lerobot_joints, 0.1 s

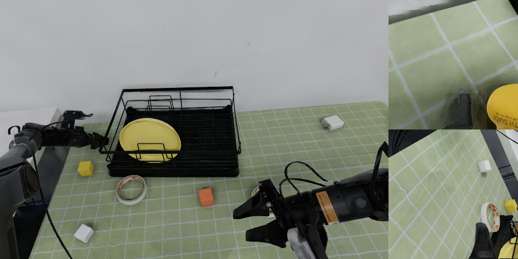R joints 21 91 -31 -90 -56 -24, 199 -35 197, 0 87 -50, 48 44 76, 46. L joints 24 162 -131 -54 54 73, 593 403 19, 51 -45 -73, -45 -87 22, 64. Camera 25 38 651, 68 3 -73, -2 -100 -6
{"right_j1.pos": 20.5, "right_j2.pos": 91.5, "right_j3.pos": -31.1, "right_j4.pos": -89.9, "right_j5.pos": -55.5, "right_j6.pos": -23.8, "right_grip.pos": 46, "left_j1.pos": 23.5, "left_j2.pos": 162.1, "left_j3.pos": -130.6, "left_j4.pos": -54.0, "left_j5.pos": 53.7, "left_j6.pos": 72.6, "left_grip.pos": 64}

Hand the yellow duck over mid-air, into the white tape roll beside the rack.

{"right_j1.pos": 20.5, "right_j2.pos": 91.5, "right_j3.pos": -31.1, "right_j4.pos": -89.9, "right_j5.pos": -55.5, "right_j6.pos": -23.8, "right_grip.pos": 46, "left_j1.pos": 21.3, "left_j2.pos": 160.6, "left_j3.pos": -133.3, "left_j4.pos": -44.9, "left_j5.pos": 53.6, "left_j6.pos": 57.2, "left_grip.pos": 64}
